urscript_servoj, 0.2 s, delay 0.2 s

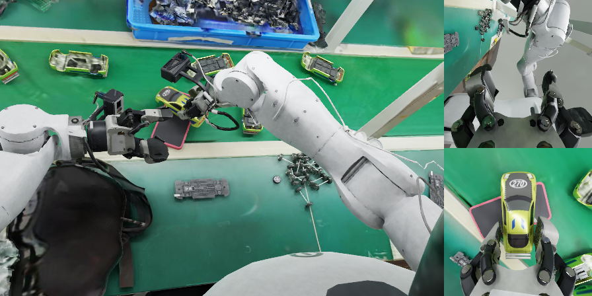R joints -26 -86 28 -47 -41 -11 58, 556 23 50, 26 36 -89, 75 -66 -5, 58. L joints 52 -47 -43 -75 -60 3 -67, 413 100 203, 6 -100 -4, 37 -1 93, 82. Camera 96 186 851, 38 -26 -89, -13 -96 23
servoj([-0.4525, -1.5075, 0.4850, -0.8178, -0.7104, -0.1880, 1.0204]) # right
rq_move(132) # right
servoj([0.9155, -0.8274, -0.7445, -1.3051, -1.0533, 0.0525, -1.1722]) # left
rq_move(82) # left

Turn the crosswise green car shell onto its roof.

servoj([-0.4429, -1.4530, 0.5122, -0.9601, -0.6834, -0.1393, 1.1061]) # right
rq_move(217) # right
rq_move(79) # left
